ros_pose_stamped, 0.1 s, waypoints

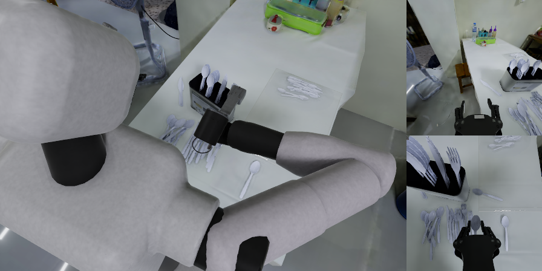R 370 -88 99, 45 0 -89, -9 -99 -5, 30. L 465 314 146, 77 -24 -59, -28 -96 3, 70. Camera -64 -215 839, 47 22 -85, 43 -90 0
right_pose: {position: {x: 0.3703, y: -0.0882, z: 0.0989}, orientation: {x: -0.971, y: 0.049, z: -0.232, w: 0.013}}
right_gripper: {position: 0.0300}
left_pose: {position: {x: 0.4646, y: 0.3141, z: 0.1460}, orientation: {x: 0.884, y: -0.122, z: 0.446, w: 0.076}}
left_gripper: {position: 0.0704}

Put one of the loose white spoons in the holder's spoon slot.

right_pose: {position: {x: 0.3757, y: -0.0828, z: 0.1149}, orientation: {x: -0.963, y: 0.020, z: -0.267, w: 0.025}}
right_gripper: {position: 0.0000}
